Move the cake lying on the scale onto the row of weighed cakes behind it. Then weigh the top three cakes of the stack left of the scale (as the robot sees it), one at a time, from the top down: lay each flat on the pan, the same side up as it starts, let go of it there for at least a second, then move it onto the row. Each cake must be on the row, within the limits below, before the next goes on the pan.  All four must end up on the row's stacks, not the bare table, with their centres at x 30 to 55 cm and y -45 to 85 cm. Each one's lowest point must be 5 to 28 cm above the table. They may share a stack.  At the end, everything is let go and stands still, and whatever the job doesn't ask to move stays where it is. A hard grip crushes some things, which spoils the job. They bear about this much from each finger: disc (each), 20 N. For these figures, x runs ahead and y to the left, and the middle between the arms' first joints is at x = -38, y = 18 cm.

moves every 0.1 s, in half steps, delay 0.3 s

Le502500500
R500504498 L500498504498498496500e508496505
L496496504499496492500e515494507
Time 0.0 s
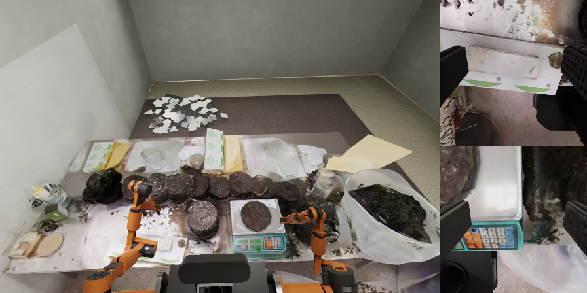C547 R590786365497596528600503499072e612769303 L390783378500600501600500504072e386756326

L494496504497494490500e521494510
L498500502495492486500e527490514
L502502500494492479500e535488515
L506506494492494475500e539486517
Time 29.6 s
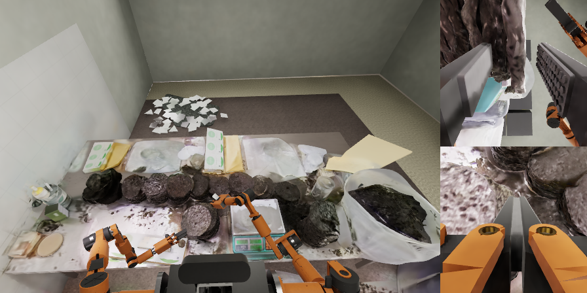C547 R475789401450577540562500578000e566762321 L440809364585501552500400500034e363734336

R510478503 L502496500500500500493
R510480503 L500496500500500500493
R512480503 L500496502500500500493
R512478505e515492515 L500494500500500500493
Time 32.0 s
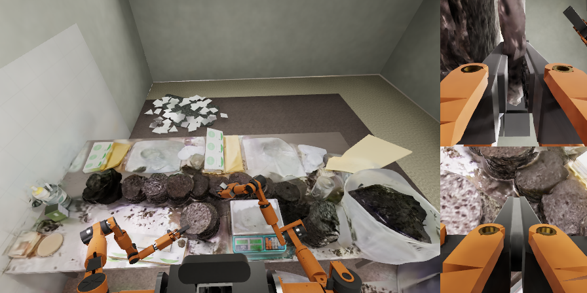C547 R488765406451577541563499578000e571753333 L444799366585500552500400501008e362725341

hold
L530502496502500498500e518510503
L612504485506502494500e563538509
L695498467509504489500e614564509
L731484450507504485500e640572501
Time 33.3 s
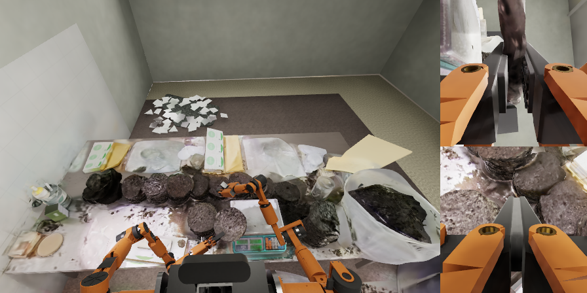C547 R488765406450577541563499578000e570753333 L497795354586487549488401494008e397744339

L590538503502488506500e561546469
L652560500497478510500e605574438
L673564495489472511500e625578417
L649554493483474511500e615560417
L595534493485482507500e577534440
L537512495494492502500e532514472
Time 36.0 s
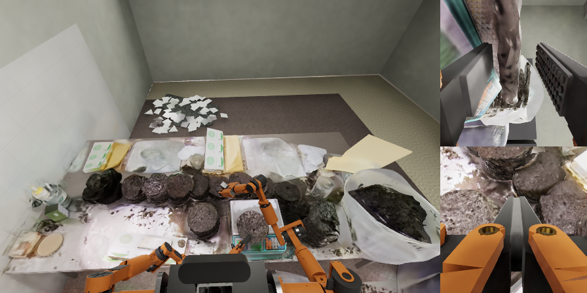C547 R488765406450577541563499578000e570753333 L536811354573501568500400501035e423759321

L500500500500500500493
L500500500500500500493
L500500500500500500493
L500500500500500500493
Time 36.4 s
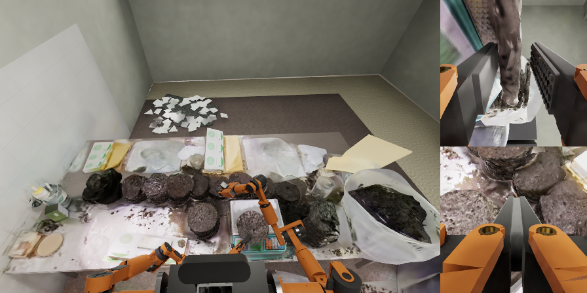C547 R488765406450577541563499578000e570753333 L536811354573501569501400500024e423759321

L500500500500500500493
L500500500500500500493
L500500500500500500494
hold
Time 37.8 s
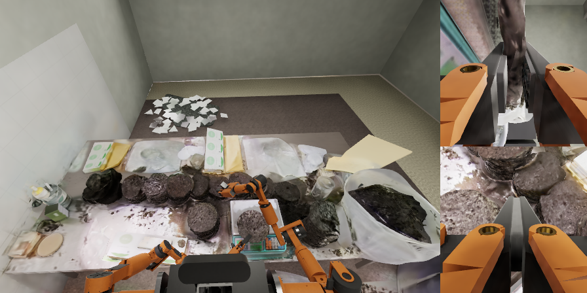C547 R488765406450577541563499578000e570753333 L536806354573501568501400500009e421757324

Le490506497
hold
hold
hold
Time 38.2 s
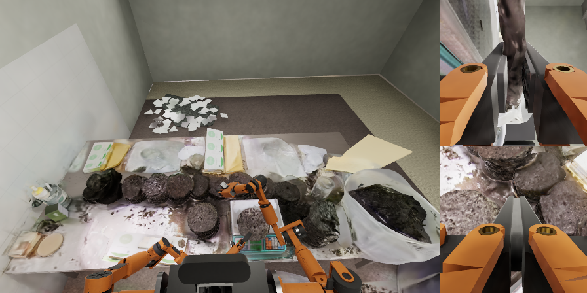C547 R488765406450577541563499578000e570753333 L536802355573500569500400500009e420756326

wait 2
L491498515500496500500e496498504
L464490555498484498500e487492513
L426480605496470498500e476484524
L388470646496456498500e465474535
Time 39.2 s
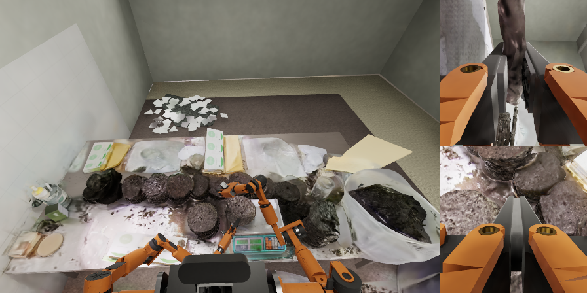C547 R488765406450577541563499578000e570753333 L516797380552502586499400503009e414752331

L260426624496428500500e442440546
L264422592494430500500e443438542
L281422559494436500500e445436536
L307426531492442501500e450440530
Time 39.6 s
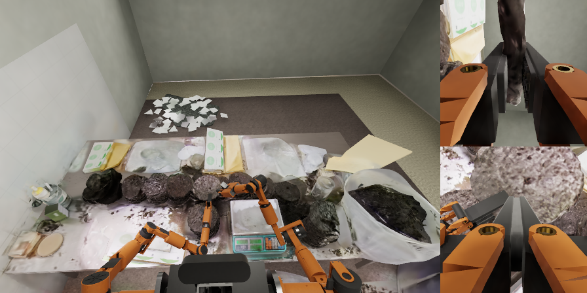C547 R488765406450577541563499578000e570753333 L462782418494506600496400505009e401739342

L337434511492450501500e456446523
L372444498494460500500e463454517
L408458491494472500500e471466512
L450474494496484500500e483480507
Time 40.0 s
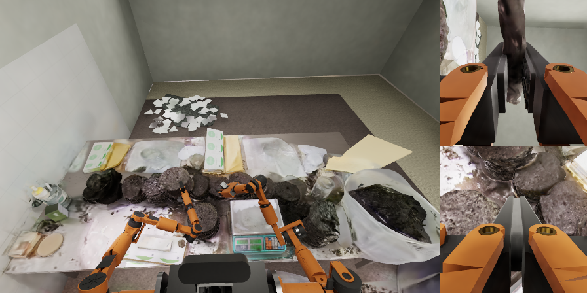C547 R488765406450577541563499578000e570753333 L424768426455511589494401509009e391728349

L482490499498494500500e496492502
hold
hold
hold
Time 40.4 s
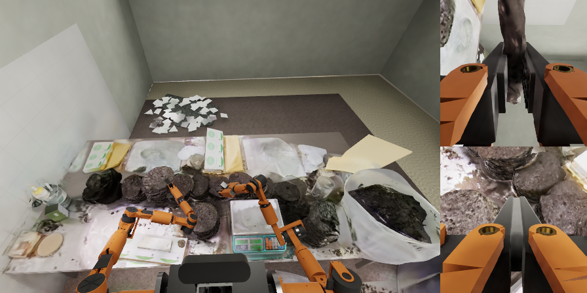C547 R488765406450577541563499578000e570753333 L407760425440514579492401511009e385722351

hold
L496506504502500500500e498504498
L485520511508502501500e494510496
L471536518514504501500e487516491
L456554523518508503500e481522486
L446566528520514506500e475528482
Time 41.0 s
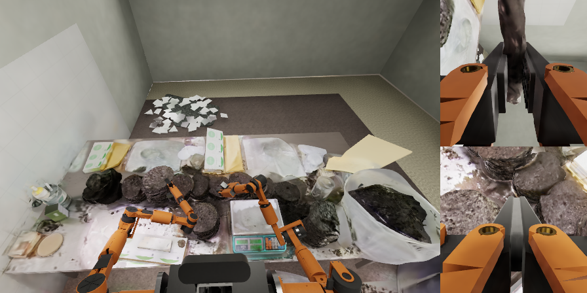C547 R488765406450577541563499578000e570753333 L406762426441512580492401508009e384723350

L438576529519520508500e470532476
L434586525517524507500e468536471
L432592519512530507500e468538469
L433596513507534509500e464534467
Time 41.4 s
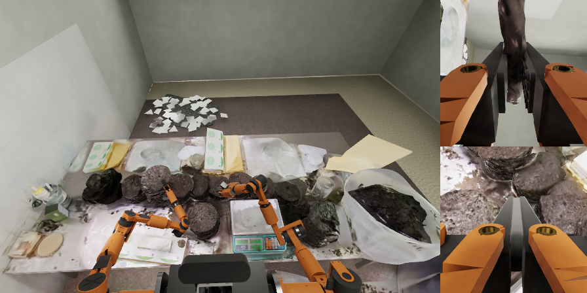C547 R488765406450577541563499578000e570753333 L395775432449497586494400493009e380728347

L433598505501534510500e469536465
L440598497493534508500e467530465
L442590492489532507500e466526467
L447582486487528507500e472522470
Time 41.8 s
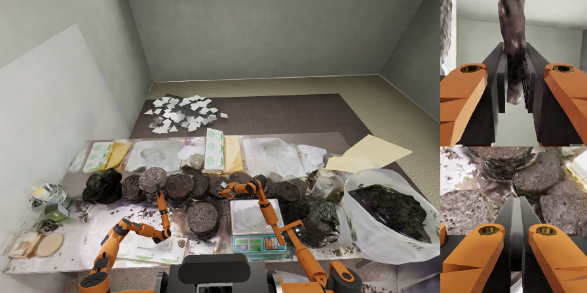C547 R488765406450577541563499578000e570753333 L380796436472490595496401488009e373736340

L455568484485522507500e478516476
L465550485488516505500e483510483
L481528490494510504500e491508487
L492510497e496506494
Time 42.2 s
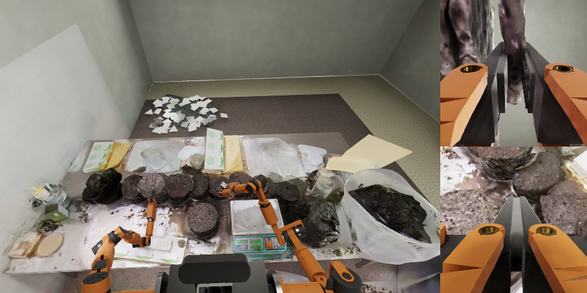C547 R488765406450577541563499578000e570753333 L369814433493498600499400498009e367740334

hold
hold
hold
hold
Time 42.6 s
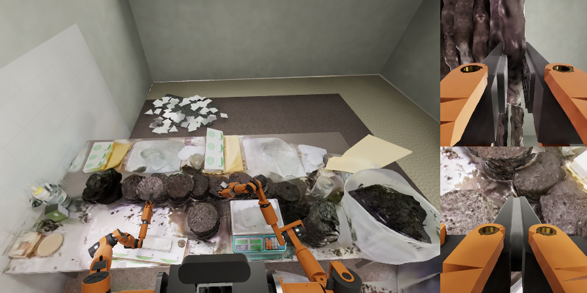C547 R488765406450577541563499578000e570753333 L365817432497501600501400501009e365741332

L500500500500500500534
L500500500500500500534
L500500500500500500523
L500500500500500500506
hold
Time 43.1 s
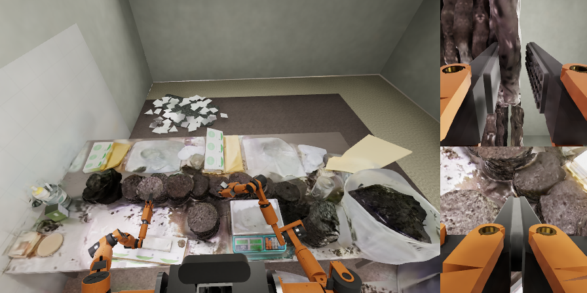C547 R488765406450577541563499578000e570753333 L365817432497501600501400501037e365741332

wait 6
L519504485500506502500e498500500
L568508449499522510500e488496497
L618508401499540518500e478490496
L641498362499548516500e472486496
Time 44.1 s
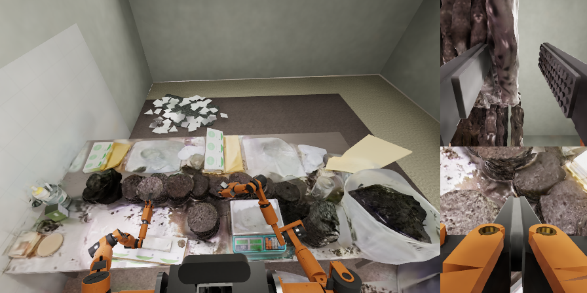C547 R488765406450577541563499578000e570753333 L367817431499500600501400500041e364741332

L632480350501548508500e470484494
L603468366504538502500e476488494
L557474412504522500500e486494495
L519488467502508498500e494498498
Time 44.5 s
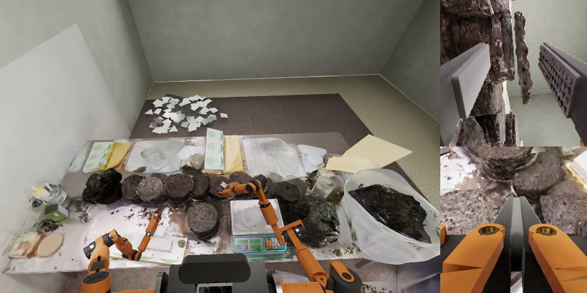C547 R488765406450577541563499578000e570753333 L396817404533502595512401498041e361740331

L502498496
hold
hold
hold
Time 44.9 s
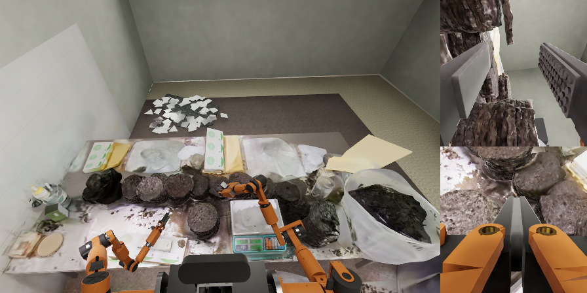C547 R488765406450577541563499578000e570753333 L404814393542500591511401495041e358738330

L520500475498506500500e498500500
L573500417494520498500e498502496
L619488359491532491500e500508494
L629464332489536487500e500508494
L608448348493530485500e500506494
L566456403497518488500e500508494
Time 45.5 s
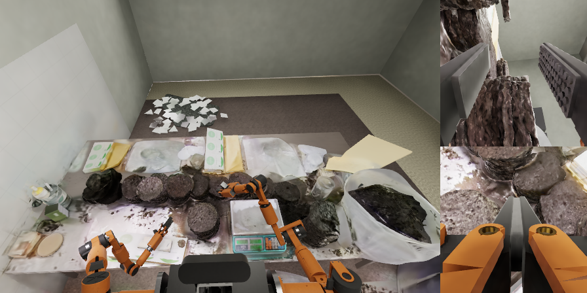C547 R488765406450577541563499578000e570753333 L414813381551502586510401496041e358739330

L525480464498508494500e500502498
L504496494
hold
hold
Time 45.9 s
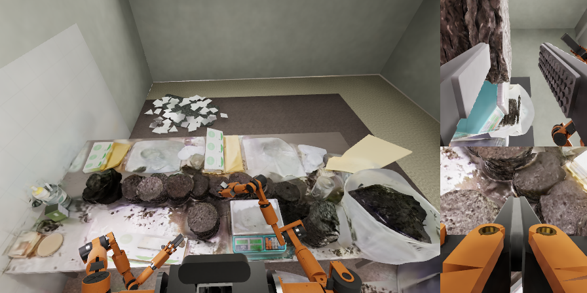C547 R488765406450577541563499578000e570753333 L434804354566500575500400500041e358740328

hold
R494516502e501508492
R481562509e502522476
R471614514498500502500e501538458
R471650508e502548444
R478662498e505548440
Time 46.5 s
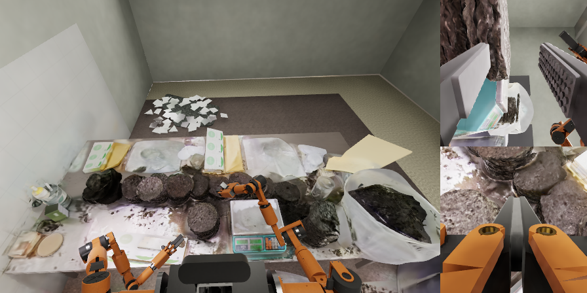C547 R487768407450576541563499578000e570755331 L434804354566500575500400500041e358740329

R485642489500500500500e504538446
R493592489e503524464
R498536494e501508486
R500504498
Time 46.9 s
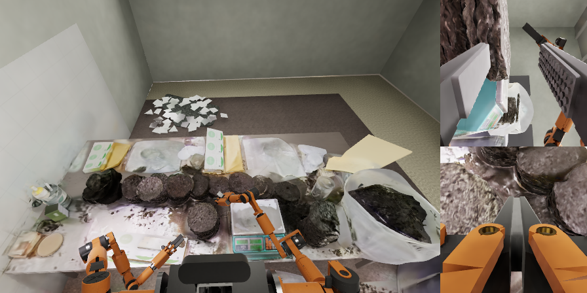C547 R481803408450576540563500578000e571763321 L434804354566500575500400500041e358740329

hold
hold
hold
R494500494
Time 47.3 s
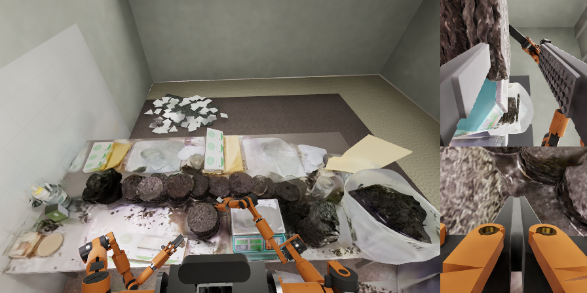C547 R480808406450577540562500578000e571766317 L434804354566500575500400500041e358740329

R487500485
R485500483
R485500483
R485500481
R485500481
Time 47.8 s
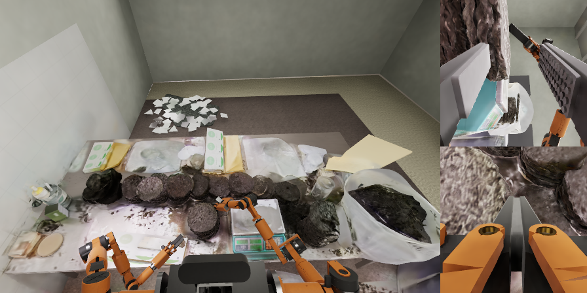C547 R478807405450576541563500578000e570766316 L434804354566500575500400500041e358740329

R485500481
R485500481
R483500481
R485500483
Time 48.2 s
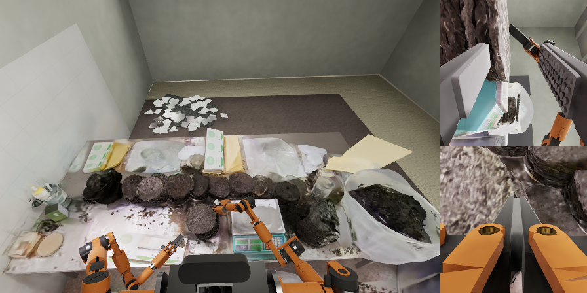C547 R475807401450576541563500578000e568767314 L434804354566500575500400500041e358740329

R493500489
R493500491
R489500487e504498504
R491500487e506498506
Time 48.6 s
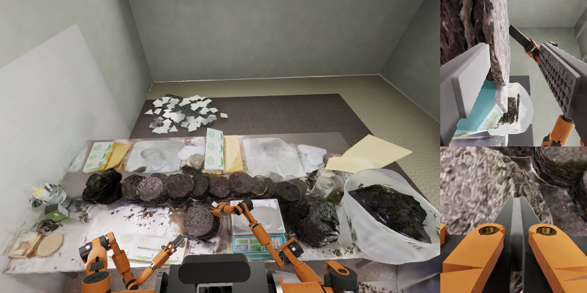C547 R473807398450576541562500578000e567768312 L434804354566500575500400500041e358740329

R494498494
hold
R502490504
R504480506
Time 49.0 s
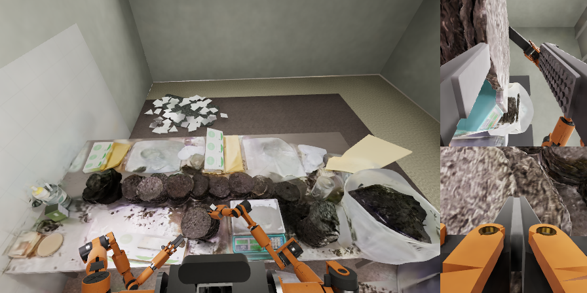C547 R470808394449577540562501578000e567768312 L434804354566500575500400500041e358740329

R504476504
R504476504
R504476506
R504476506
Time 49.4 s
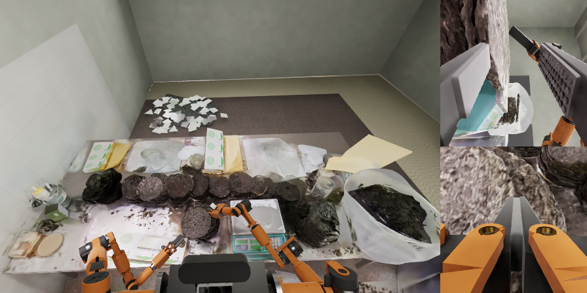C547 R471804395449576540562500578000e567767313 L434804354566500575500400500041e358740329

R502486502
Re507496509
Re505498508
hold
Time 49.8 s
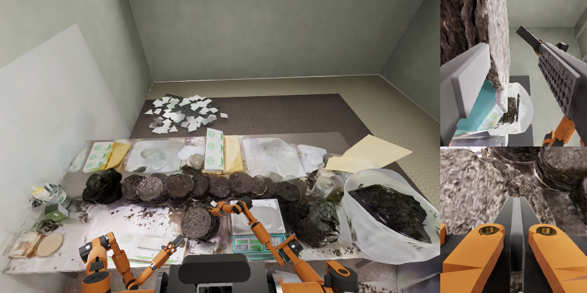C547 R471800396449576540562500578000e567766315 L434804354566500575500400500041e358740329

hold
hold
L500504502500504498500e500498502
L498512504500516498500e503492508
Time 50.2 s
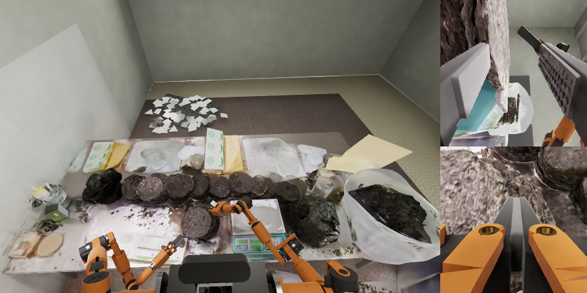C547 R472800396449577540562500578000e568766316 L434804354566500575500400500041e358740329

L496520506502530498500e505484514
L491524509502536500500e505482516
L487524511500534504500e505482516
L489516509500522504500e505488510
L496506504502508502500e502496504
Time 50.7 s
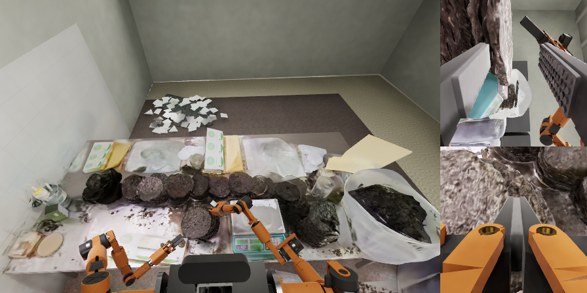C547 R472800396449577540562500578000e568766316 L432808355579499561499400500041e359738331

hold
hold
hold
hold
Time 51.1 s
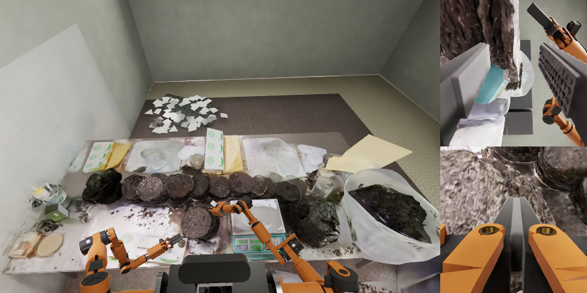C547 R472800396449577540562500578000e568766316 L431810356585500552501400500041e360736332

R506490502 L508502505
R510482503 L517506509
R510480503 L521506512
R510480505 L519504514
R512480505 L519502514
R512480503 L521502512
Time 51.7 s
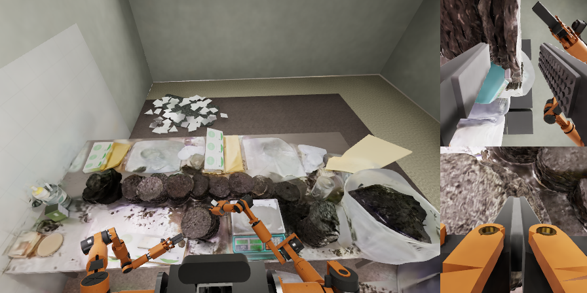C547 R473797396449576540562500578000e569765317 L434811358585500552501400500041e361737333

R510480503 L521502512500500500495
R510478503 L519500514500500500495
R512478503 L519500512500500500493
R512480505 L521498512500500500493
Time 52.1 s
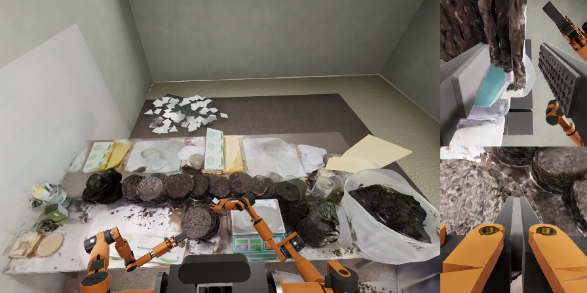C547 R475793397449576540562500578000e570764319 L438812360585501552501400500041e364737334

R510480505 L511496509500500500493
R510478503 L502496504500500500493
R510478503 L500496500500500500493
R512480505 L500496500500500500493
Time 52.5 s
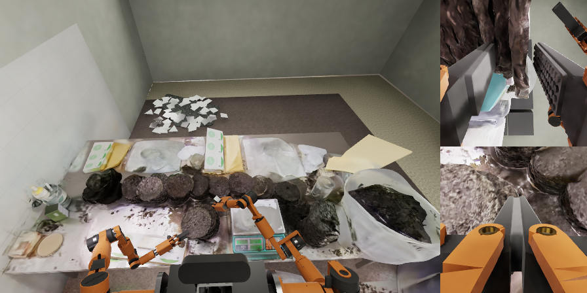C547 R478788398449576540562500578000e570763321 L442812362585501552501400500030e365737335

R512480505 L500494500500500500493
R510480503 L500494500500500500493
R510480503 L500496502500500500493
R510478503 L500496500500500500493
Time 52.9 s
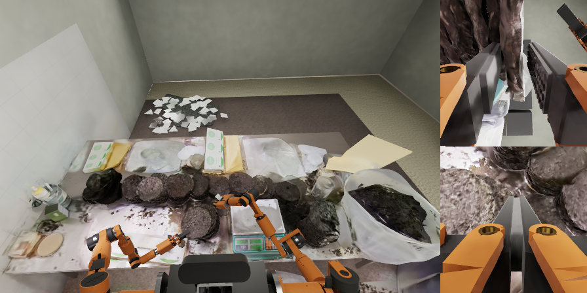C547 R480784398449577540562500578000e571762323 L443811363585500552500400500020e365736336

R510478503 L500496500500500500494
R510480503
R508488503
R506490502
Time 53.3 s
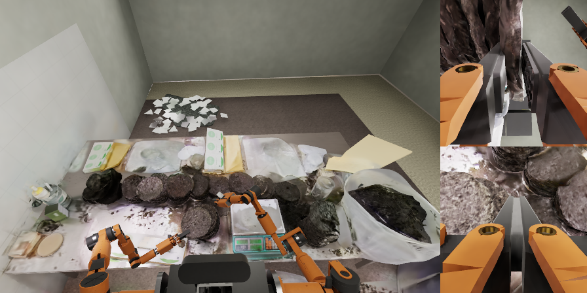C547 R482779399449576540562500578000e572760325 L443810363585500552500400501010e365735336

R508486503
R506488502
R508486503 L500490500
R510480503 L500478500
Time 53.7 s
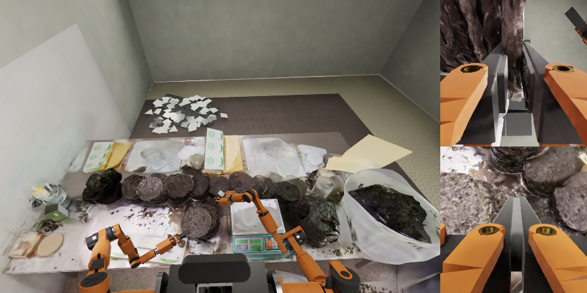C547 R484776399449577540562500578000e572759326 L443810363585500552500400500009e365734337

R510478505 L500474502
R510478503 L500474502
R512480503 L498474500
R512480505 L498474500
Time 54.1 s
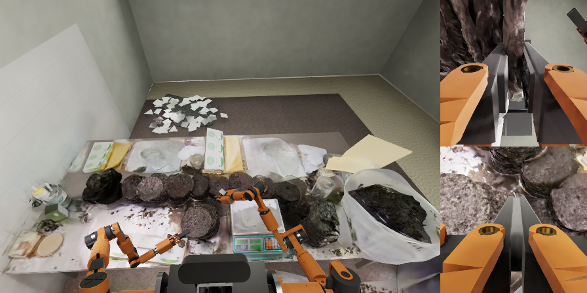C547 R485773400449577540562500578000e573758328 L443807363585501552500400501008e364732338

R506488502 L500486502
hold
hold
hold
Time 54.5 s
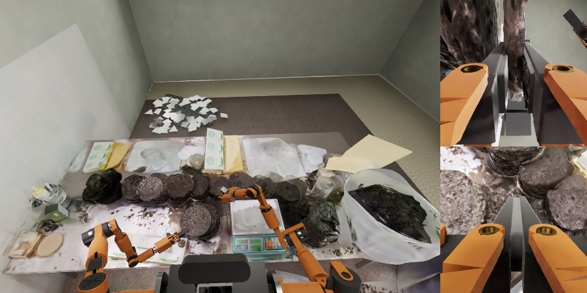C547 R488768401449576540562500578000e574756330 L443802363585501552500400501008e363728339

L534500499502500498500e518512503
L617500493506502494500e565536509
L704492478509504489500e616560509
L744478461509504485500e640566501
L722464455505502484500e633554492
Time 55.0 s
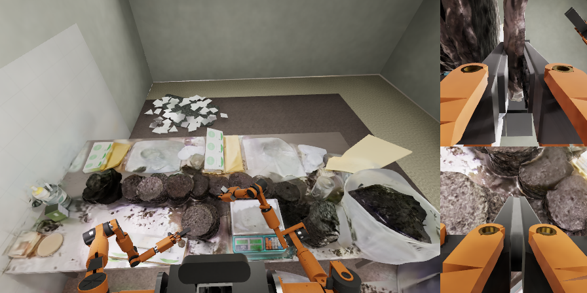C547 R488768401449576540562500578000e574756330 L453802363585498552500400497008e370731340

L647468465501500490500e589532491
L557486484e535512495
L508500497
hold
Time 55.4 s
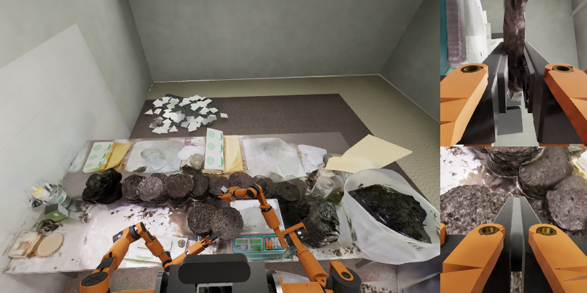C547 R488768401449576540562500578000e574756330 L498796354586488550490401493008e392741340

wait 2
L524510502502496502500e517514491
L586534503500488504500e559544468
L644554501495480508500e603568440
L665558497489474509500e620572421
